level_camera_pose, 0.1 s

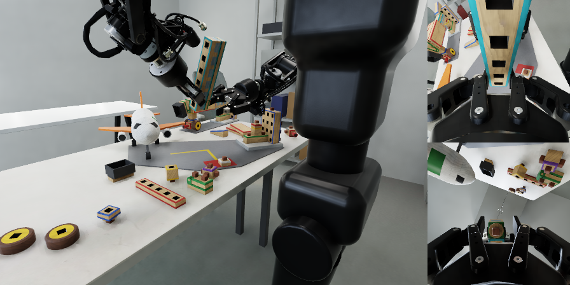R -1 110 714, -77 28 -58, 64 38 -67, 50. L -46 78 661, 40 58 71, 62 39 -68, 32. Camera 296, 0 29 96, 100 0 0
R500527429423528442564538433050 L489520415540558571562539432032

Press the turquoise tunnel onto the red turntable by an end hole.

R500528428424528442565538434051 L490522416540558571563539433000
